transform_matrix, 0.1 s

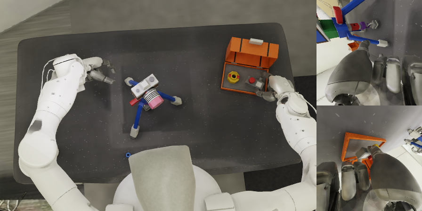R 492 -433 47, 25 42 -87, -85 52 0, 32, tips -48 -77 196, -46 -117 195, -23 -77 97, -4 -81 91, 15 -88 82. L 549 160 146, -41 -58 -70, 81 11 -57, 59, tips -50 65 200, -50 135 199, -21 75 100, -1 76 94, 18 83 84. Camera 75 26 1538, 24 -2 -97, -10 -100 0
right matrix: -0.453 -0.855 0.254 0.492 -0.743 0.519 0.422 -0.433 -0.492 0.003 -0.870 0.047; gripper: 0.032; thumb: -0.048 -0.077 0.196; index: -0.046 -0.117 0.195; middle: -0.023 -0.077 0.097; ring: -0.004 -0.081 0.091; little: 0.015 -0.088 0.082
left matrix: -0.407 0.814 -0.414 0.549 0.808 0.110 -0.578 0.160 -0.425 -0.570 -0.703 0.146; gripper: 0.059; thumb: -0.050 0.065 0.200; index: -0.050 0.135 0.199; middle: -0.021 0.075 0.100; ring: -0.001 0.076 0.094; little: 0.018 0.083 0.084

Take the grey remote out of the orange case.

right matrix: -0.421 -0.873 0.246 0.480 -0.755 0.488 0.438 -0.429 -0.502 -0.002 -0.865 0.051; gripper: 0.019; index: -0.046 -0.116 0.195
left matrix: -0.407 0.814 -0.414 0.549 0.809 0.110 -0.578 0.160 -0.425 -0.570 -0.703 0.146; gripper: 0.058; index: -0.050 0.136 0.199
